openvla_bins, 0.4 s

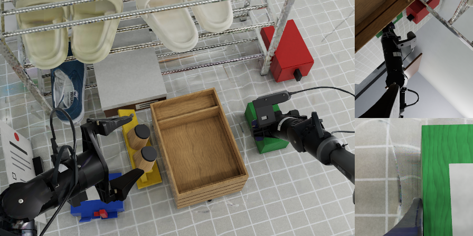R 244 12 1042, -13 -10 99, 96 -24 11, 76. L -87 54 708, 68 -35 64, -17 -93 -33, 99. Camera 997, 0 -44 -90

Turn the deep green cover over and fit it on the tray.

129 127 128 128 128 128 245 128 128 128 128 128 128 255
